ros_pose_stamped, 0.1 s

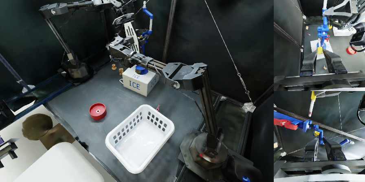R 209 16 371, 100 -4 -1, 2 35 94, 12. L 243 131 319, -7 -79 -60, -100 7 2, 17. Camera -345 -354 654, 54 42 -73, 62 -79 0
right_pose: {position: {x: 0.2092, y: 0.0159, z: 0.3714}, orientation: {x: 0.417, y: 0.575, z: 0.390, w: 0.586}}
right_gripper: {position: 0.0124}
left_pose: {position: {x: 0.2428, y: 0.1309, z: 0.3191}, orientation: {x: 0.613, y: -0.652, z: 0.297, w: 0.332}}
left_gripper: {position: 0.0172}

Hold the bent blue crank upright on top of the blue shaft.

right_pose: {position: {x: 0.2093, y: 0.0188, z: 0.3669}, orientation: {x: 0.414, y: 0.577, z: 0.386, w: 0.589}}
right_gripper: {position: 0.0000}
left_pose: {position: {x: 0.2425, y: 0.1307, z: 0.3190}, orientation: {x: 0.614, y: -0.652, z: 0.297, w: 0.331}}
left_gripper: {position: 0.0000}
